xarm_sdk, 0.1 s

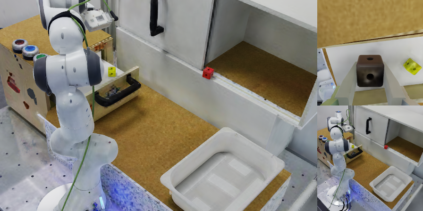R 384 -298 263, 1 1 -100, -13 -99 -1, 34. Camera -865 636 1242, 49 -59 -64, -74 -67 5
arm.set_servo_cartesian([384.3, -297.8, 262.8, -179.6, -0.8, -7.4])
arm.set_gripper_position(367)

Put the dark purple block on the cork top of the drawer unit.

arm.set_servo_cartesian([418.4, -307.4, 276.9, -179.6, -0.2, -7.6])
arm.set_gripper_position(0)
